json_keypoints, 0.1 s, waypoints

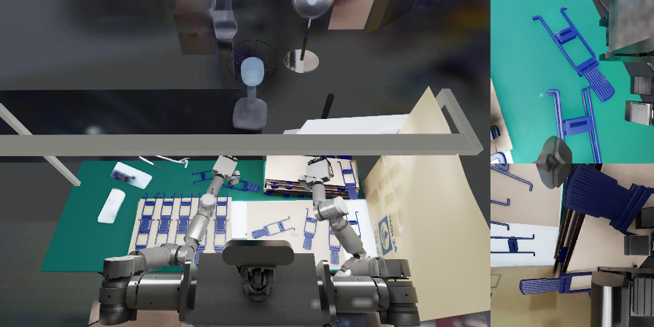R 540 -314 201, -3 -39 -92, -85 49 -18, 78, tips -58 -47 147, -86 -145 146, -52 -147 140, -6 -90 64. L 629 130 97, -11 5 -99, 98 15 -10, 76, tips -58 70 137, -73 153 129, -53 183 130, -11 105 33. Camera -133 18 1370, 55 2 -84, 1 -100 -1
{"right": {"points": [543.9, -268.0, 312.0, 581.7, -338.6, 210.1, 498.1, -290.0, 192.7], "thumb": [-58.0, -47.0, 146.8], "index": [-85.9, -144.5, 146.5], "middle": [-52.3, -147.2, 140.4], "ring": [-5.7, -90.0, 63.7]}, "left": {"points": [642.3, 124.1, 216.0, 676.4, 136.9, 92.0, 581.8, 122.4, 101.8], "thumb": [-58.0, 70.4, 137.1], "index": [-72.7, 153.1, 129.3], "middle": [-52.7, 182.9, 129.9], "ring": [-10.8, 104.9, 33.2]}}

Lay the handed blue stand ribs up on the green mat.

{"right": {"points": [505.1, -215.8, 332.7, 558.9, -275.8, 231.5, 467.8, -248.0, 213.0], "thumb": [-58.5, -46.0, 147.3], "middle": [-51.9, -146.4, 140.1], "ring": [-5.7, -90.0, 63.9]}, "left": {"points": [624.9, 90.6, 253.0, 669.7, 91.7, 131.0, 569.9, 94.3, 135.3], "thumb": [-57.9, 70.9, 136.8], "index": [-72.6, 152.9, 129.2], "middle": [-52.6, 182.7, 129.9], "ring": [-11.1, 105.0, 32.3]}}
